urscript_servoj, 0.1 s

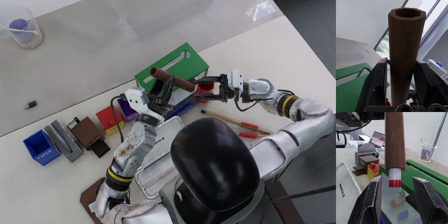R joints -9 -81 44 0 69 -51 41, 260 -146 166, 51 86 -1, 85 -51 14, 33. L joints -33 23 -30 -32 -75 20 21, 290 -66 255, 62 -77 16, -70 -45 56, 25. Camera -51 124 968, 34 -19 -92, -49 -87 0
servoj([-0.1602, -1.4085, 0.7718, -0.0072, 1.2064, -0.8907, 0.7119]) # right
rq_move(153) # right
servoj([-0.5776, 0.3975, -0.5241, -0.5588, -1.3044, 0.3438, 0.3589]) # left
rq_move(175) # left

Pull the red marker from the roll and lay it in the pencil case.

servoj([-0.1897, -1.3877, 0.7773, -0.0196, 1.1737, -0.8625, 0.6798]) # right
rq_move(154) # right
rq_move(255) # left
